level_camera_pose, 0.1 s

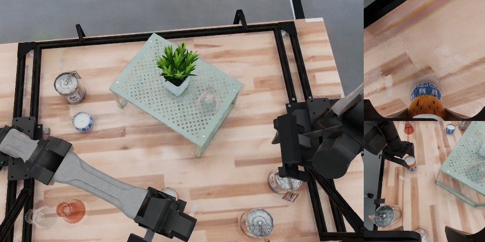R 231 742 161, -65 76 -1, 0 1 100, 74. L -37 939 89, 3 100 7, -93 0 38, 60. Camera 993, 0 95 33, 100 0 0
R558686290435576499500501600074 L491735272503600507407500538060

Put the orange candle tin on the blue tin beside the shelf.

L491735272503600506407500537074
